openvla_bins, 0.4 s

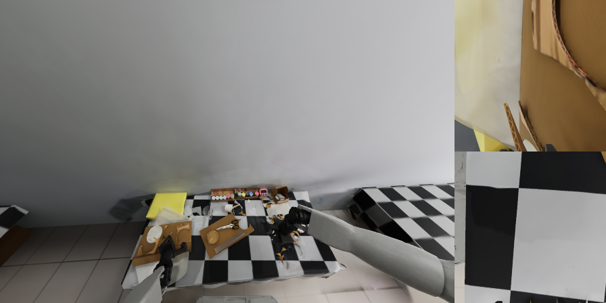R 233 445 651, -39 79 47, -8 -54 84, 26. L -349 527 773, -25 -24 94, 11 95 28, 18. Base. Camera 973, 0 -77 -64

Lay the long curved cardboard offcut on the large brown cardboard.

128 128 128 128 128 128 78 147 137 103 129 132 126 57 128 128 128
